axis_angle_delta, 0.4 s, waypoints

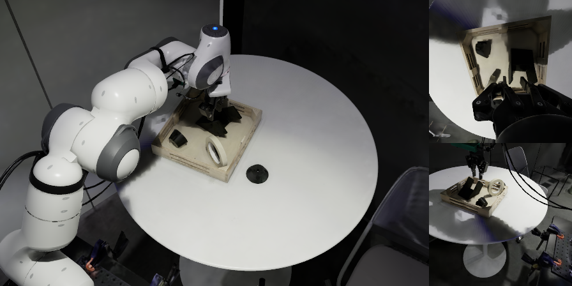R 700 -25 127, 2 1 -100, 100 -6 2, 40. Camera -121 -517 1220, 52 31 -80, 52 -86 0

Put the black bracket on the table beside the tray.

position: 0.8 -0.9 -0.2; rotation: -0.16 0.42 -0.90 4.0; gripper: 4.0
